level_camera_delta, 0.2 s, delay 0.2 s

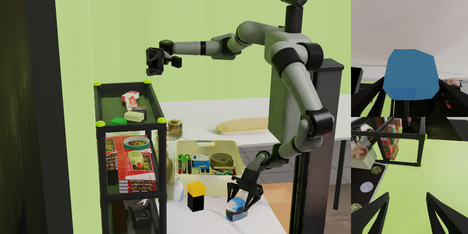R -103 573 2069, -26 11 -96, 2 -99 -12, 58. L 219 965 1663, -42 77 -48, 76 1 -65, 67. Camera 1003, 0 35 94, 100 0 0

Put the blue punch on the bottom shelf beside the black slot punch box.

R500500500500500500501 L495478499501501500487
